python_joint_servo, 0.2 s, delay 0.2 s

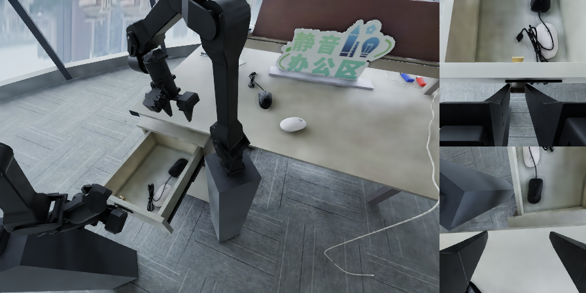R joints 31 94 63 -70 4 -97, 208 -202 74, -14 -15 -98, 78 59 -20, 86. L joints -92 127 14 42 -22 -46, 57 94 -132, 36 -33 -87, -67 -74 0, 16. Camera -266 -167 471, 58 -23 -78, -36 -93 0
right.servo_j([0.534, 1.644, 1.107, -1.228, 0.062, -1.688])
right.gripper.move(0.086)
left.servo_j([-1.604, 2.212, 0.242, 0.741, -0.378, -0.804])
left.gripper.move(0.016)

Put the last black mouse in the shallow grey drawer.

right.servo_j([0.453, 1.656, 1.127, -1.223, 0.055, -1.620])
left.gripper.move(0.000)
